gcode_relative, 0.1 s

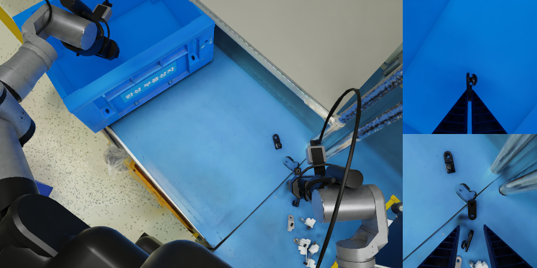R 424 -141 63, 26 21 -94, 61 -79 -1, 42. L 429 549 55, 31 8 -95, 26 -97 0, 8. Camera 166 25 1012, 21 15 -97, 56 -83 0

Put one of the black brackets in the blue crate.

T1 G91 G1 X2.2 Y1.0 Z-1.2 A-0.2 B0.3 C0.3 S40.7
T2 G91 G1 X0.3 Y0.2 Z-3.4 A0.0 B0.0 C0.0 S0.0
